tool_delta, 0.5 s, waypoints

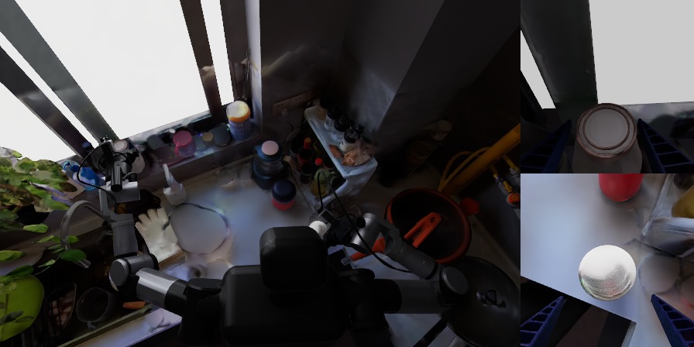R 238 1195 375, -34 88 32, 70 1 71, 102. L -594 1005 680, -34 26 91, 94 0 35, 79. Camera 1352, -2 88 48, 100 2 0

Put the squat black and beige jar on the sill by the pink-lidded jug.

R501501486500500500501 L500500500500500500501
